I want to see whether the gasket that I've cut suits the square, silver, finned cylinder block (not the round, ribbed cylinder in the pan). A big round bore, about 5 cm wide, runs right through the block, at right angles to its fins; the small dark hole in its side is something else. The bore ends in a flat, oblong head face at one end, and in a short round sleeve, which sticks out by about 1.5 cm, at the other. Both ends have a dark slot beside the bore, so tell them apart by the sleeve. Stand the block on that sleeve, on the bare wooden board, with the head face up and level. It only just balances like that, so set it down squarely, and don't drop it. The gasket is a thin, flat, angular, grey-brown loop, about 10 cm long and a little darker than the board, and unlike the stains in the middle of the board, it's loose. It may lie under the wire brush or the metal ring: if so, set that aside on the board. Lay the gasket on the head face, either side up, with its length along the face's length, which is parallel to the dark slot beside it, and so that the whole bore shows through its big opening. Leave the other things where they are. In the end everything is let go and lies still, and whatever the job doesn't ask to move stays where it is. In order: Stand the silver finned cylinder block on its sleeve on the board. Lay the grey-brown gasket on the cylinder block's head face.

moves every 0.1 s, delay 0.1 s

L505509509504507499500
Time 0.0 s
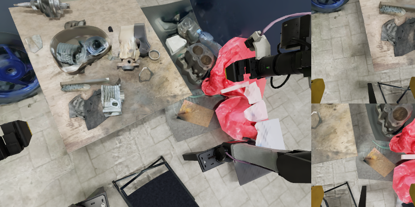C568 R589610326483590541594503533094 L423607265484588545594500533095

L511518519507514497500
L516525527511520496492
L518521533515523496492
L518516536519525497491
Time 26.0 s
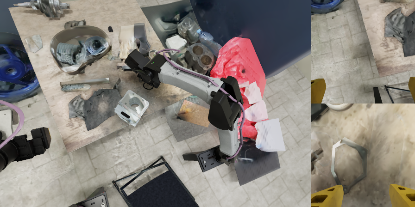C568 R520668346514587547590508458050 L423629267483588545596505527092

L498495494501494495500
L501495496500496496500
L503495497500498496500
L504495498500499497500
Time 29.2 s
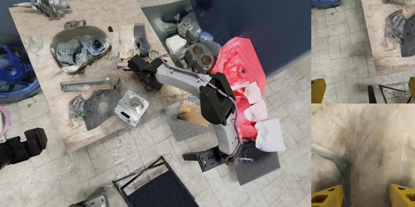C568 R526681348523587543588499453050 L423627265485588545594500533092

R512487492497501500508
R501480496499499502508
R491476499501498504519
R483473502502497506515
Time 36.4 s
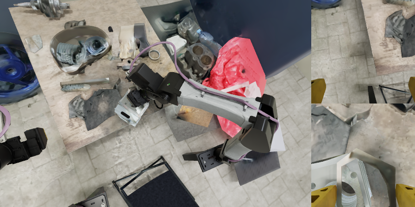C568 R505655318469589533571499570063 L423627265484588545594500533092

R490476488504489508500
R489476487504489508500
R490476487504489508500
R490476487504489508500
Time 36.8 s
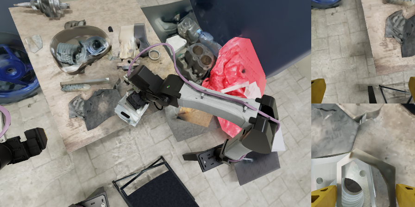C568 R503656315465589531565499576063 L423627265484588545594500533092

R491475490504491508500
R492474492504494508500
R493473494504496508500
R494473495503497508500
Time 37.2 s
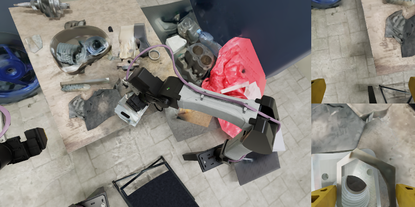C568 R503656314464588529560498580063 L423627265484588545594500533092

R494473495503497508500
R495473495503497508500
R495476496503498507500
R496483498502499505500
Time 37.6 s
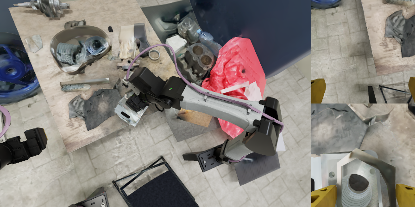C568 R502652313460587530559499581063 L423627265484588545594500533092

R498494499
hold
R500503500
R500503500
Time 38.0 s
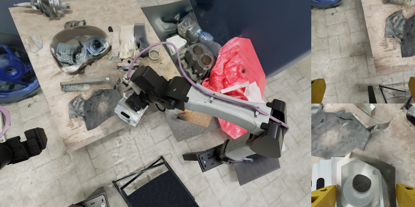C568 R501649312456585531558500582063 L423627265484588545594500533092

R500502500
R500502500
R500502500
R500502500
R500502500
R500502500
R500502500
R500508497499498498509
R499512494499497497500
R499514493499497497500
R499517493498497496500
R499518495498497496500
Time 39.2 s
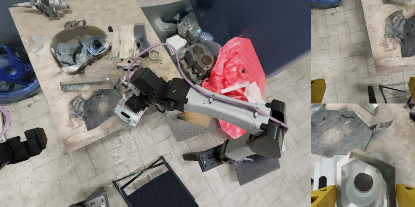C568 R501650311457585530557500582064 L423627265484588545594500533092

R499517497498497496500
R500514497499498497500
R500514497499498497500
R500515498499499497500
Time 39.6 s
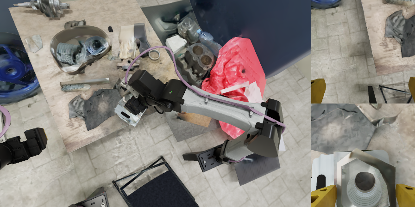C568 R500653310458586528555500583064 L423627265484588545594500533092

R500515500498499497500
R501513500499499497500
R501510500
R501507500
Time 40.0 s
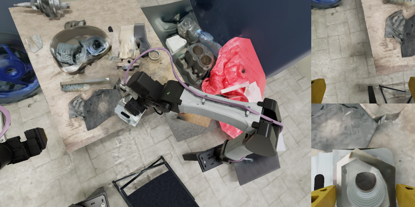C568 R500655309459587527555500584064 L423627265484588545594500533092

R501507500
R501507500
R501507500
R501505500
R501503501
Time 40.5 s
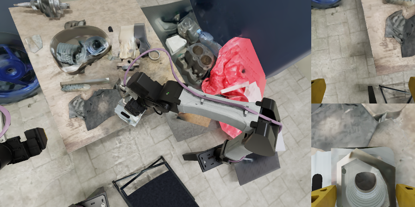C568 R501657309460588526554499584064 L423627265484588545594500533092

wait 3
R501499501500499500500
R502500502
R502500502
hold
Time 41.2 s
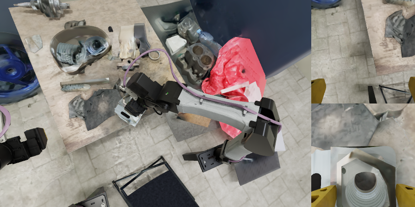C568 R501657309460588526553499585064 L423627265484588545594500533092

hold
R500498501
R500498501
R500498501
R500498501
R500498501
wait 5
R500498501
R501498502
R501498502
hold
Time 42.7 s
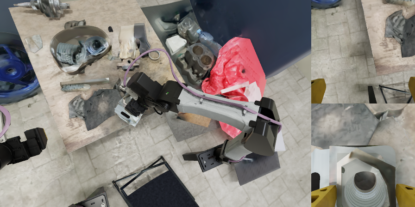C568 R501657309460588526553499585064 L423627265484588545594500533092

hold
hold
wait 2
R500499500500500501514
R500499500500500501513
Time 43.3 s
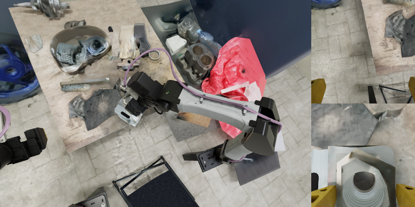C568 R501657310460588525553499585066 L423627265484588545594500533092

R500499500500500501508
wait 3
R503493499
R505487496501500502500
R510478493502500505508
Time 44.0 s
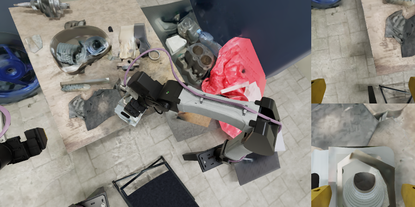C568 R501657310460588525553500585076 L423627265484588545594500533092

R513471491503500506508
R515466490504500507514
R513464490504500508511
R510478492503500505506
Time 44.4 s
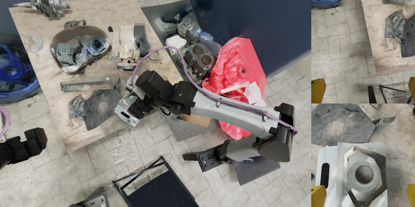C568 R505648308454584528553500585091 L423627265484588545594500533092

R505491495
R502502498
R501506498
R500506498
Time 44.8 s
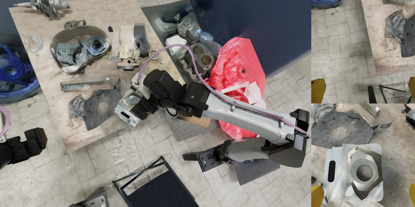C568 R507642307450581530553501585094 L423627265484588545594500533092

R500505498
R500504499
R500503499
R499503499
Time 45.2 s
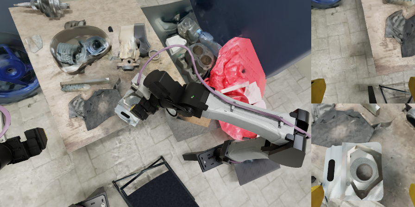C568 R507643306451582530552501585094 L423627265484588545594500533092

R499503499
R499502499
R499502500
R500502500
R500502501
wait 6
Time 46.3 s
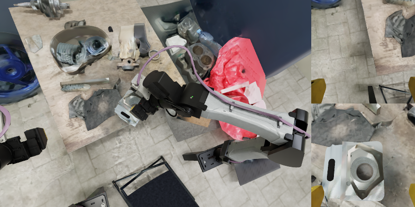C568 R507643306451582530552501585094 L423627265484588545594500533092

hold
hold
hold
hold
